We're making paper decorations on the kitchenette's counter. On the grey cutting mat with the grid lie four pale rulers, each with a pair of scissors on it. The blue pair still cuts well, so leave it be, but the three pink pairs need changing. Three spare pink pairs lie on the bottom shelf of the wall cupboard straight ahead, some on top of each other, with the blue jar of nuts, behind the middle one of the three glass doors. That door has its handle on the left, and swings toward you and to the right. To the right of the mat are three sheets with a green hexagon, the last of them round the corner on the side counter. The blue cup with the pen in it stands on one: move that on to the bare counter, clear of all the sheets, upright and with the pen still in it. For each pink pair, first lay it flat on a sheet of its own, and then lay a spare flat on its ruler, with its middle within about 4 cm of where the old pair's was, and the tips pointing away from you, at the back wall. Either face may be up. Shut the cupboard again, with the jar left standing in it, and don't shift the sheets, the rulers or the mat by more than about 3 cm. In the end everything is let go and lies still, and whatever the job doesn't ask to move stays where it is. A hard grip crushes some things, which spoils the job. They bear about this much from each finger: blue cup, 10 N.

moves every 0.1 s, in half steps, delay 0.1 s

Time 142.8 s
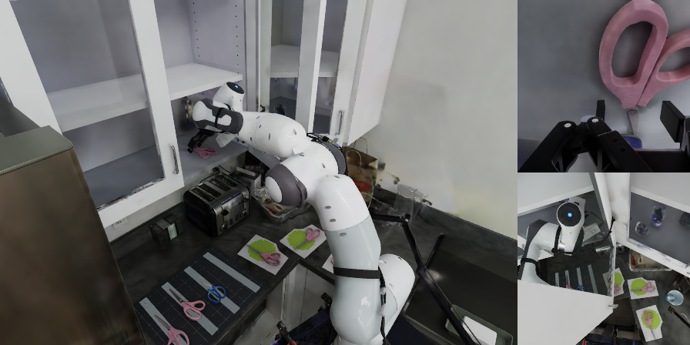C533 R433645522446581523460500408056e531599405

R507504491500502498494
R507504491
R507504491500502498460
R507504491500502498460
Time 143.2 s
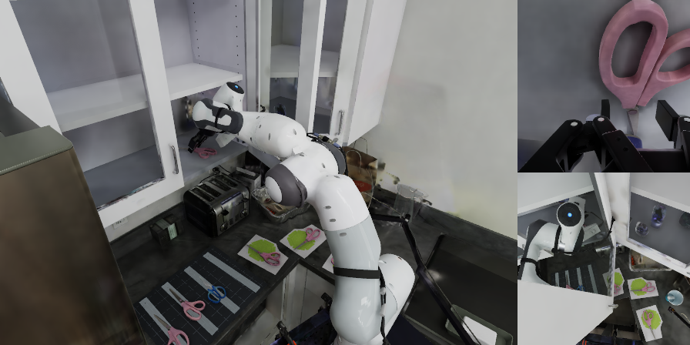C533 R433645522446581523460500408047e531599405

R507504491500502498460
R507500493500502500462
R506502497502502500471
R504502500502502500472
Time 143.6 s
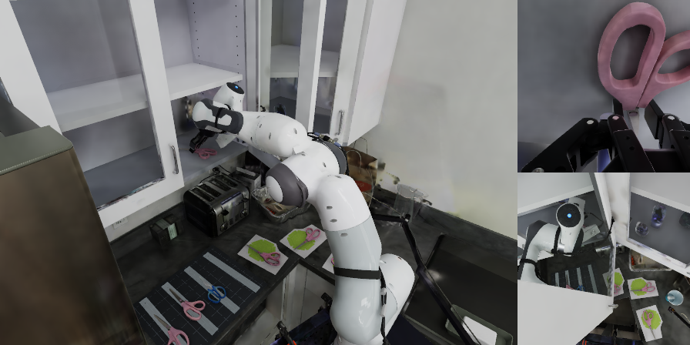C533 R434645520446581523460499408028e532598404

R502502502502502500472
R502502504
R502502504
R502502504
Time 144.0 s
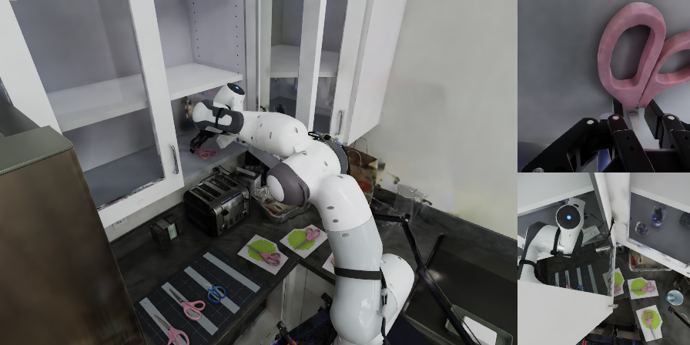C533 R434645520446581524460499409028e532597403

R500502504
R500502504
R500502504
R500502504
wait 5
R510488497
R525474490
R546460480
R565446466
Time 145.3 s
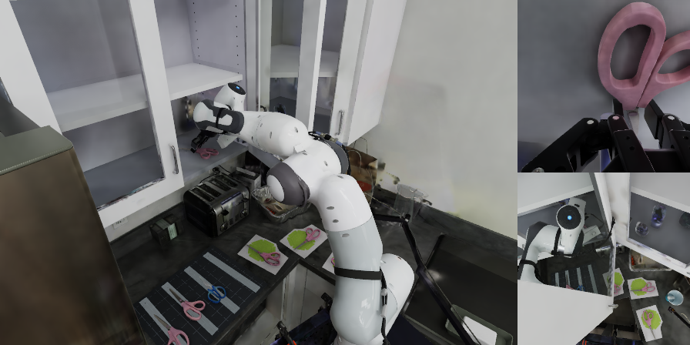C533 R436645521446581525459500409028e533595402

R566446460
R560454457
R542470464
R525484470
